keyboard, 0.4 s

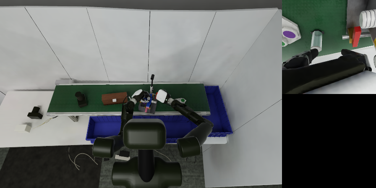R 169 1175 662, 25 79 56, -91 -1 41, 48, tips -7 114 174, -8 181 179, -15 118 112, -34 121 109, -54 124 107. L 43 1145 619, 83 53 -15, 19 -1 98, 23, tips 6 132 166, 8 175 171, 20 125 109, 38 127 108, 58 129 106. Camera 1270, -2 86 51, 100 2 0

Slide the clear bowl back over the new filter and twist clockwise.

R> d41 f6 w20 z7 L> x23
